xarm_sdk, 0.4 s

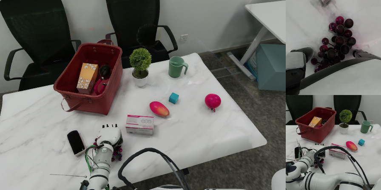R 450 222 16, 8 9 -99, 78 -63 1, 89, tips 8 32 158, 4 147 168, -5 87 92, -23 87 84, -42 90 82. Camera 158 229 764, 49 -33 -81, -57 -82 -1
arm.set_servo_cartesian([449.9, 222.2, 15.7, 179.6, -7.3, 51.0])
arm.set_gripper_position(799)
arm.move_thumb(7.6, 31.7, 158.1)
arm.move_index(4.2, 147.0, 168.1)
arm.move_middle(-5.3, 87.0, 91.6)
arm.move_ring(-23.1, 87.1, 84.1)
arm.move_little(-42.5, 89.6, 81.8)

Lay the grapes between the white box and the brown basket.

arm.set_servo_cartesian([451.0, 219.2, 16.2, 179.3, -7.2, 50.8])
arm.set_gripper_position(850)
arm.move_thumb(7.6, 32.0, 158.1)
arm.move_index(4.2, 146.7, 168.1)
